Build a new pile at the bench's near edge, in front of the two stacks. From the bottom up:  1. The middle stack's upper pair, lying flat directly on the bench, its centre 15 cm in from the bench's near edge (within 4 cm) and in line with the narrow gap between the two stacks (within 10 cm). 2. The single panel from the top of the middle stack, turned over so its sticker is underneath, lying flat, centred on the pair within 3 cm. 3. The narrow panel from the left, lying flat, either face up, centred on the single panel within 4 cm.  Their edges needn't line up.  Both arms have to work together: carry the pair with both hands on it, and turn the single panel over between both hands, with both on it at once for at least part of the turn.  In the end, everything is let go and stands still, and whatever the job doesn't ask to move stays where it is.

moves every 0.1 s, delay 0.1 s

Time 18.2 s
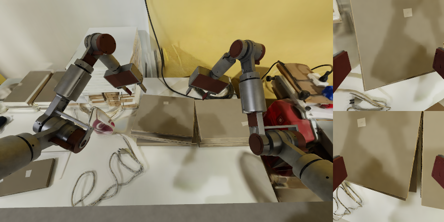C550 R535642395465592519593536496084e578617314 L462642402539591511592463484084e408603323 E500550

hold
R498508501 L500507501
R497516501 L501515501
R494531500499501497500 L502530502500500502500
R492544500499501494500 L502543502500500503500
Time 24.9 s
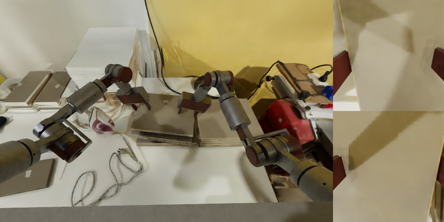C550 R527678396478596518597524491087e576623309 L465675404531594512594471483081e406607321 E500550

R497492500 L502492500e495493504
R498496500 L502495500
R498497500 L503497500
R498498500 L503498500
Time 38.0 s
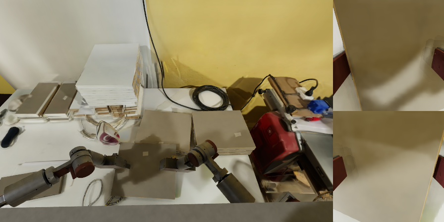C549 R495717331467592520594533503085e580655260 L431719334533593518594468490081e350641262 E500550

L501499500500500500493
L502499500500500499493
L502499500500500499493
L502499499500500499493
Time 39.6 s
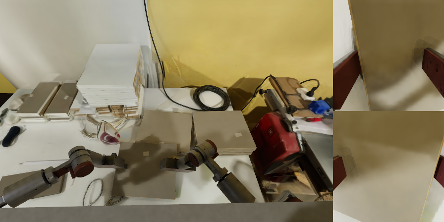C550 R500717330467592520594533502086e584654259 L434718334532593517595469489061e353641261 E500550

R498498499 L505497500501500498493
R498498500 L502498500500500499495
R498499500 L503499499500500499493
R498499499 L503499500500500499495
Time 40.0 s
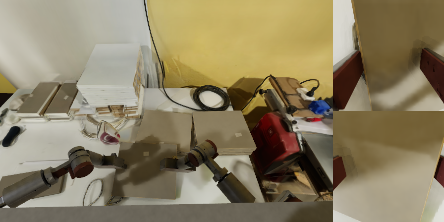C550 R500717330468593520594533502086e584654259 L433718334532593518594469489057e353641261 E500550

R498498500 L503499500500500500493
R498498500 L503498500500500499495
R498498500 L503499499500501499493
R498498500 L506497499500501498493
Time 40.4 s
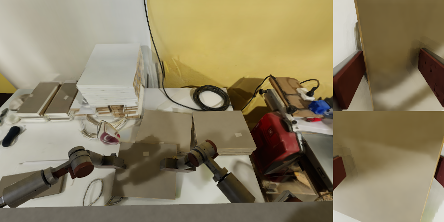C550 R500717330467592520594533502086e584654259 L433719334531593518595470489053e353641261 E500550

R498498500 L502498500500500499495
R498498500 L506496500500500497493
L502497499500500498495
R498498500 L502498499500500499494e503500504
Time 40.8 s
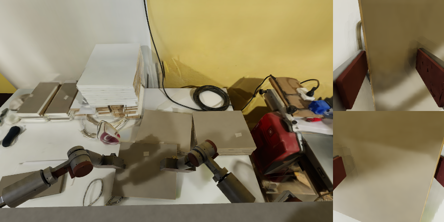C550 R500717330468593520594533502086e584654259 L432718334532593517595469489048e353641261 E500550

R498498500 L503499500500500500495e504501505
R498498500 L503499500500500500495e504501505
R498498500 L503498500500501499506
R498498500 L503498499
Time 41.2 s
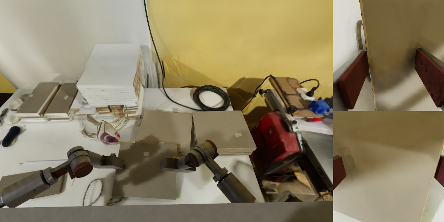C550 R500717330468593520595533502087e584654259 L432719334532593517595469489047e353641261 E500550

R497498500 L503499499e504501503
R497498500 L503499500e505502503
R498498500 L503499500
R498498500 L503498500
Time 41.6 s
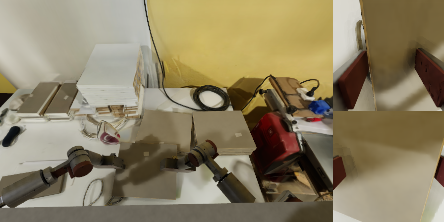C550 R500717330468593520595533502087e584654259 L432719334532593517595469489047e353641261 E500550

R498498500 L502498500
R498498500 L503499499
R498498500 L503499499501500499538
R498498500 L503498500501500499538
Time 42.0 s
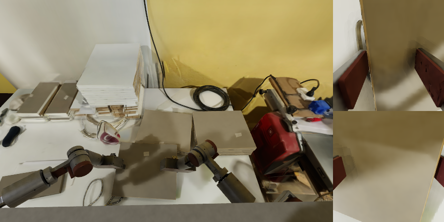C550 R500717330467592520594533502086e584654259 L433718334533593517594469489055e353641261 E500550

R498498500 L502498500500500500519
hold
hold
hold
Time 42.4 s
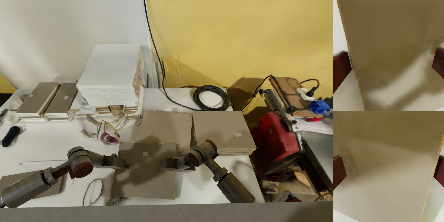C549 R495717331466592520594534503086e580655260 L430718334534592518594468489084e349642260 E500550

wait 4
R500500499 L500500500
R501499499 L500501499
R501499498 L501500499
R501499498 L502500498
R498500499 L504500499
R496500500 L505500499
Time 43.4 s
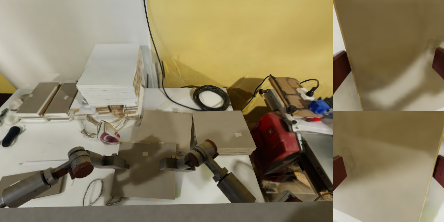C549 R495716331466592520594534503085e580655260 L431718334534592518594468489084e350642260 E500550

R496499500 L505500500
R496499499 L505499500
R496499499 L504499499
R496499500e502499506 L504499499
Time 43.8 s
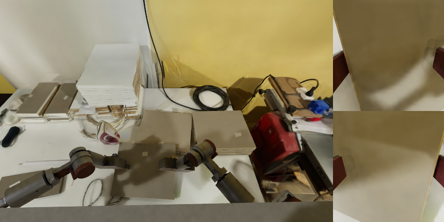C549 R494716331467592520594533503086e580655260 L431719334532593518595469490085e351643260 E500550

R497499500e503499506 L504499499
L503499500
R500500500500500500500 L500500500
L500500500
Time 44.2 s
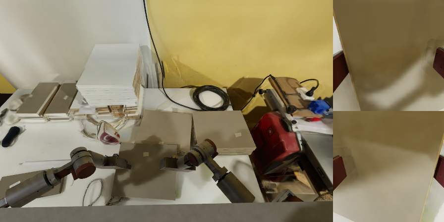C549 R496717331468593520595532502086e580655261 L432719334533593518594468489085e351643260 E500550

hold
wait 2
R502499499 L499500500
R503499498 L498499500
R503499497500500501500 L497499499
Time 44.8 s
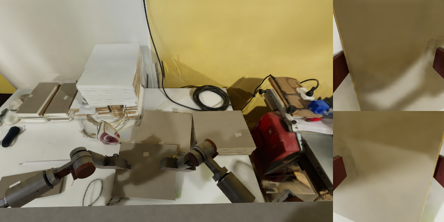C549 R496717331468592520595532503085e581655261 L432719334534592518594468489085e351643260 E500550

R504499495 L496500498
R502500495 L498500498
R501501497 L500500498
R499500499 L502500498
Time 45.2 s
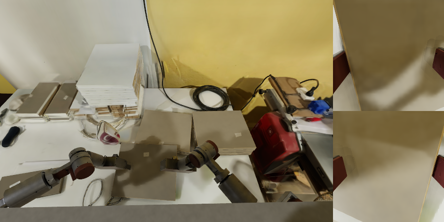C549 R496716330467592520594534503085e582656259 L432719333534592518594467489084e351643260 E500550

R497500499 L503500499
R497500499 L503500500
R498500500 L503500500
R498500500 L503499500
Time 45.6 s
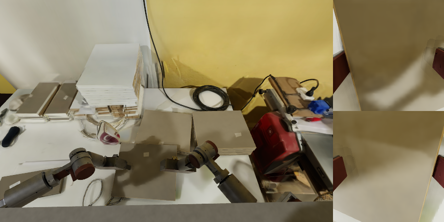C549 R496717330467592521594533503085e581656259 L432719333533592518594468489084e351643259 E500550

R498500500 L503499500
R497500499e503499504 L502500499
R498499499e504499504 L502500499
L502499500
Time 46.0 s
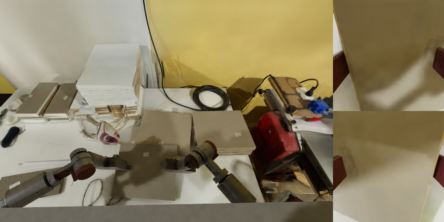C549 R496717330468592520595533502086e581655260 L432719333533593518594469489084e351643259 E500550

L502499500
hold
L502499499
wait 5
R499500500
hold
R498498499 L502499500
R498498499 L503498500
R498496499 L503496499
R498494498 L502494498
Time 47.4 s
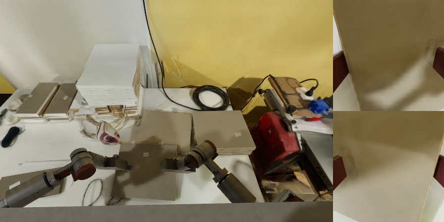C549 R496717330468593520595532502086e581655261 L432719333532593518594469489085e351643259 E500550

R499493498 L502493498
R499492498 L502492499
R499493499 L502494499
R498495499 L502496499
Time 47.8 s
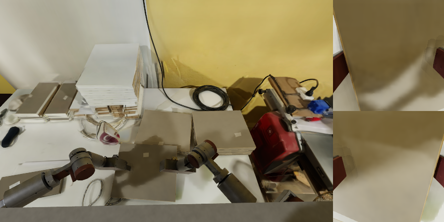C549 R496715328468593520595532502086e581655260 L432717331532593517594469489085e351643259 E500550

R498497499 L502497499
R499498500e504499503 L502498500
R498498500e504499503
R499498500 L502499500
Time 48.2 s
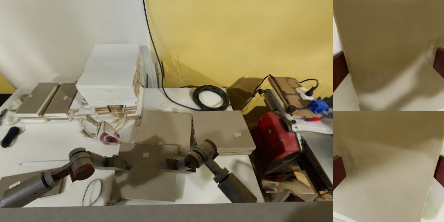C549 R496715328468593520595532502086e582655261 L433716331532593517595469489085e351643259 E500550

R499498500 L502499500
R498499499 L502499500
R498499499 L502499500
L501498500
R499498500 L501498500
L502499500
R498499499 L502499500
L502499500
R499498500
R499498499 L502499499
R498499497500499501500 L501498498
R498499495 L501498495499499500500
R498498493499499501500 L501498492
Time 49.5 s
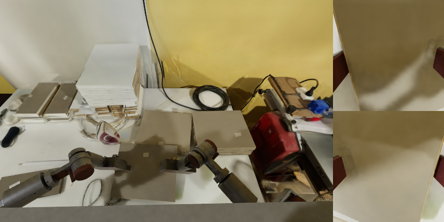C549 R496715328468593519595532502086e582655261 L432716331532593518595469489085e351643259 E500550

R496498491 L499498491499500500500
R495499490498500501500 L498499490498500500500
R493499490497499502500 L496499489497499500500
R491499490498499502500 L495499489
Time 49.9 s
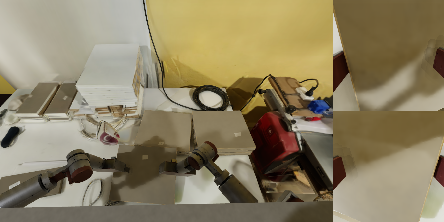C549 R495715324467593517594533502086e582656259 L431716327531594516595470491085e349643257 E500550

R489500491498499502500 L492499490498499500500
R487500492497499502500 L490500491497499501500
R485501494497499502500 L488500493497499501500
R484501496497499503500 L487500494497499500500
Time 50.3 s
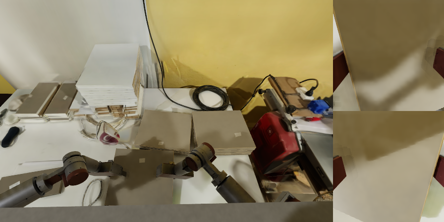C549 R491716321465593513594535502086e580655259 L427716323530595512595470493085e347642255 E500550

R485501497498499503500 L488500495497499500500
R486501498498499502500 L489500496497499501500
R488500498498499502500e498497509 L492500497
R490499498e501498509 L494500497
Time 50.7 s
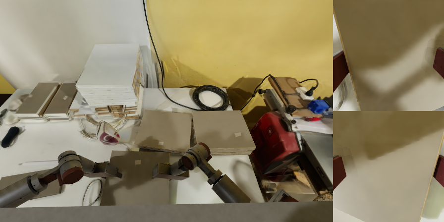C549 R485717319462592509593538501086e577655260 L422717320529595509596472495085e343639255 E500550

R493499499499499501500 L496500498499500500500
R494499499 L498500499
R496498500
R498498500 Le497497503
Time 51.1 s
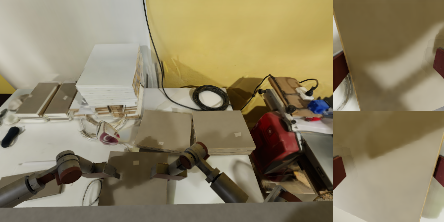C549 R483717319461592507592539501087e577654263 L420717320528596508596472496085e342638255 E500550

R498498499 L502498500e497497503
R498498499 L501498500
R498498500
R498498500 L502499500
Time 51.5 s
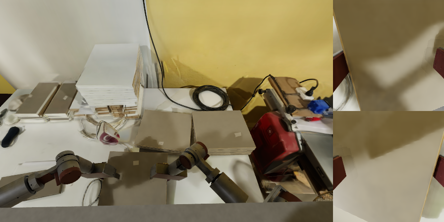C549 R483717319461592507592539502087e577654263 L420717320528596507596472496085e341638255 E500550

R499499499 L502499500
L502499500
R498498500 L502499500
R498498500 L502499500
R498498499 L502499500
R498498500 L502499500
R499498500 L502499500
R497499499 L500499500
R496499499500500502500 L499499500
R493498499 L497499499499499499500
R492499499 L495499499
R489499499499499502500 L492499499
R487499498e497497507 L490499498499500500500
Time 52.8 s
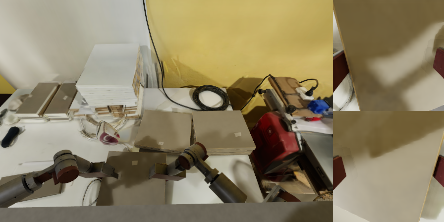C549 R481717318460591507592540502087e576654263 L417717320529596507596472497085e339636255 E500550

R484499498499499502500e496497508 L488500497
R483500499499499503500 L487500498499499501500
R483499498499499503500 L486500498
R483499497 L486500497499499500500
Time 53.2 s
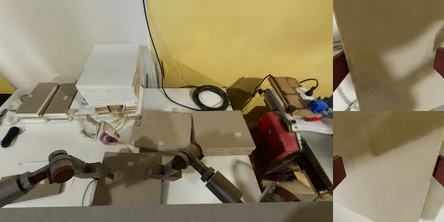C549 R475718318457590505590543502087e573653265 L411717319527596506596473497085e336634254 E500550

R482499498499500503500 L485500497e488489500
R482500498499500503500 L486500497499500500500e488489501
R483501499499499503500e495496509 L486501498
R482500499e495495510 L486502498499499500500
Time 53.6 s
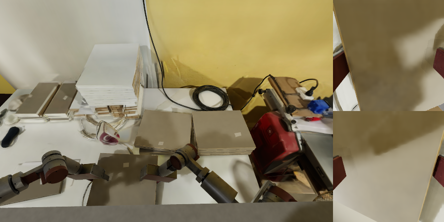C549 R468719317455589503589545501087e569652266 L405717317527596505596473498086e331630253 E500550

R483500500500500502500 L486502498
R482501499500500503500 L486502498
R483502498 L487503499
R485502498500499502500 L488504499
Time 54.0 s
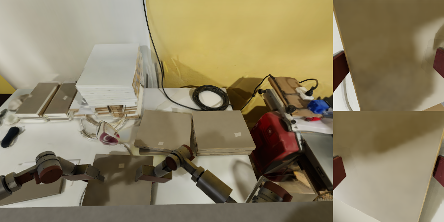C549 R462721316452588502588548502087e566650268 L399719317526596504596474499086e328627252 E500550

R487502499e497496507 L490504499500499500500
R489503500e499497508 L492504499
R492503501501500502500 L495504499
R494503499 L497504499
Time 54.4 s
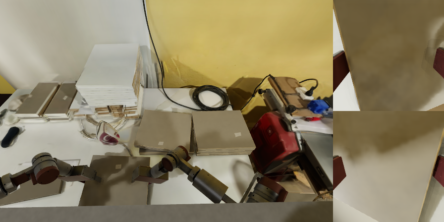C549 R458723316451587502587549502087e564649270 L394721316526596505597474499086e326625250 E500550

R496502499 L499504500
R497502499 L501504500
R498501499 L501502500
R498500499e504499507 L502501500
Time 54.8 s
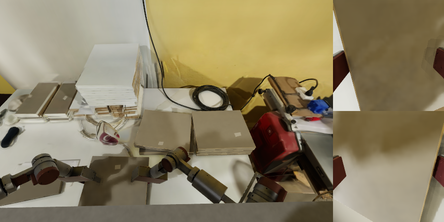C549 R457724317450587503587550503087e564648270 L393722316526596505597474499086e326625250 E500550

R502499500e508500508 L499500500
R506499500 L495499500
R507499500 L493498500
R508499500 L492498500e493491503
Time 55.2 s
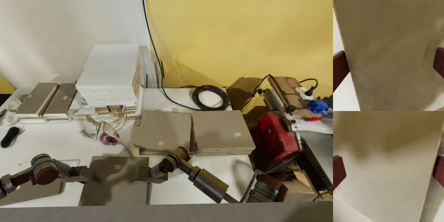C549 R457723317449586503586551503086e566649272 L393722316527596505596473500085e325624250 E500550

R506500500 L495499500e495493503
R502500499 L497500499
hold
hold
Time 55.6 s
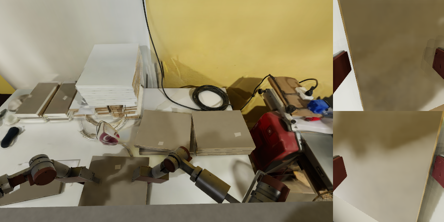C549 R458722317448586503586552503085e567649272 L392722315528596504596472499084e324623250 E500550

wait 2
R501494500 L499494500
R502489500 L498488500
R505479501 L498478501
R507471501 L498470501
R518472505500500498500 L508472507
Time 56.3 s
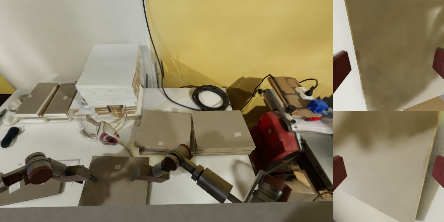C549 R459716316448586503586552503085e570650272 L392716315528596504596472500084e322621251 E500550

R529476510501500497500 L519476512501501500500
R542483516501501495500 L535482519501502499500
R550489519501502494500 L545489523501501498500
R554491521501502494500 L550490526502501498500
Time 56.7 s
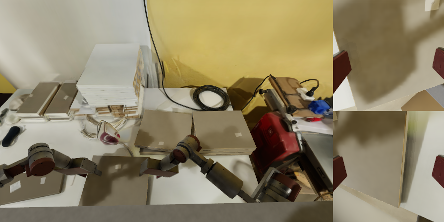C549 R472707320453588504588547503085e578650276 L402707321529596504596471498084e326623257 E500550

R555492521501502494500 L552491526502502498500
R554494521501502495500 L553492525
R554495520501501495500 L554493524502501499500
R554496520502501496500 L555493523
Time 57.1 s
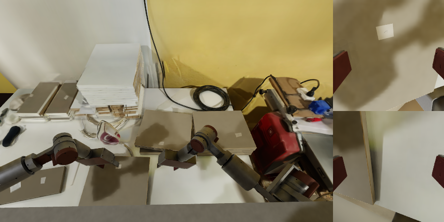C550 R499703329460592507592540501085e595650278 L427703331531595506595469496084e345631270 E500550

R554496520502502496500 L555493522502501500500
R548497524502502496500 L548493528503502500500e550515522
R540496529502502496500 L541493533503503499500e548511521
R528495536502504496500e503492513 L530492542502502499500
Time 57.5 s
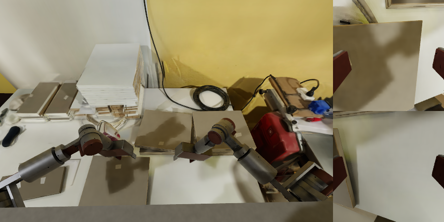C549 R515702340466593510594535501085e603648283 L443702343531595508595470493084e359638281 E500550

R519494542502504496500e493491518 L520491551502503499500
R512493544502504496500 L514490556503504500500
R511492547503505496500 L514490557503503500500e531483533
R509492548503504496500 L513489557503503499500e532481532
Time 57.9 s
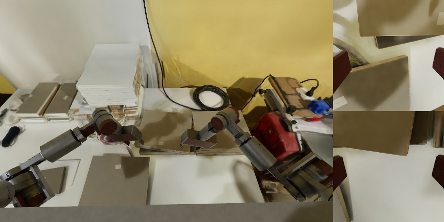C549 R523701357472595515596529496085e602644291 L450700364531595510595470487084e372634295 E500550

R507493548502503496500 L513490556503503499500
R502493550501503497500 L510491556
R498493551 L509492555501501499500
R493496544 L510495545
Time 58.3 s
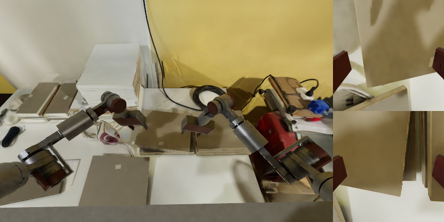C550 R531699379478596518597524491085e600637302 L459698389532594511594470482084e390625311 E500550

R490499537e472480519 L510497535
R491500523e478488510 L507499521
R492500511 L507499511
R496500505 L505500504
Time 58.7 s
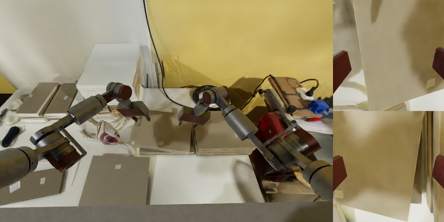C550 R528699391478596518597524491085e591630310 L461698401533594511594470482084e401614320 E500550

R499499502 L502499501
hold
hold
R500507500e501508499 L500507500e500506500
R500508500e501509499 L500508500e500507500
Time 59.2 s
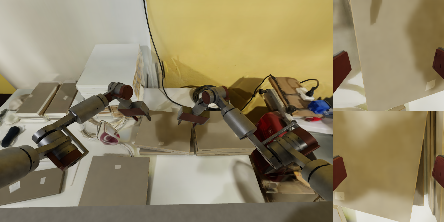C550 R527700392478596518597524491085e590629310 L462698402533594511593469482084e402614320 E500550

R500506500e501507499 L500506500e500506500
R500503500e501504499 L500503500e500503500
R500503500e501505499 L500503500e500504500
R500503500e501506499 L500503500e499505500
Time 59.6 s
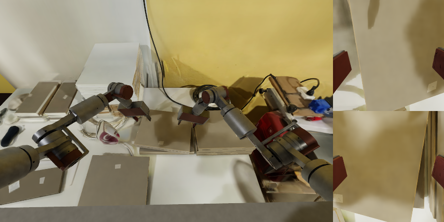C550 R525697390478596519597524491085e588626308 L461696399533594511593469482084e401611318 E500550

R500503500e502507500 L500503500e498506500
R500504500e502505500 L500504500e499504500
R500503500e501504499 L500503500e500503500
R500503500e501505499 L500503500e499504500
